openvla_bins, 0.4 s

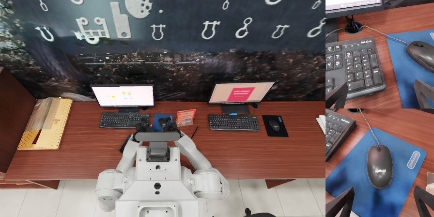R 39 147 1510, -31 -23 92, 91 -34 22, 80. L -141 140 1506, 21 -35 91, 97 21 -14, 89. Camera 1436, 0 -54 -84

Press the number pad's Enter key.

128 128 128 128 128 128 228 128 128 128 128 128 128 254
